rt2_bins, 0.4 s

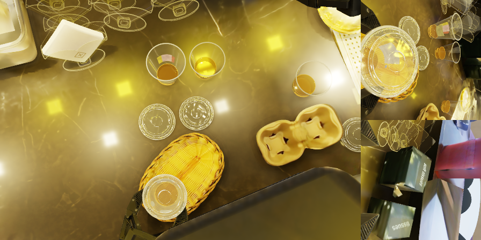R 485 -347 280, 80 18 -57, 23 -97 2, 103. L 129 77 99, 62 -53 -58, -65 -76 0, 82. Camera 166 29 902, 15 -5 -99, -30 -95 0

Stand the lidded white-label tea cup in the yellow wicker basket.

0 128 128 128 128 128 128 0 128 128 113 128 128 128 79
